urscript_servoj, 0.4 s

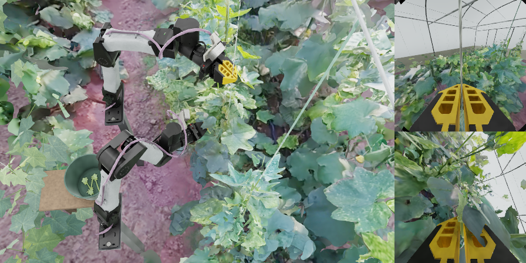R joints 43 114 45 55 10 -64, 388 62 836, 82 52 -23, 39 -23 89, 4. L joints -21 101 114 -14 23 0, 462 9 1225, 71 -70 -2, -70 -71 1, 3. Camera 324 -575 2046, 2 45 -89, 100 -8 -2
servoj([0.7530, 1.9905, 0.7912, 0.9683, 0.1805, -1.1128]) # right
rq_move(245) # right
servoj([-0.3735, 1.7593, 1.9864, -0.2429, 0.4096, -0.0040]) # left
rq_move(248) # left

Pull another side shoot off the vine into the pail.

servoj([0.7681, 1.9489, 0.7677, 0.9542, 0.2132, -1.1021]) # right
rq_move(255) # right
rq_move(255) # left
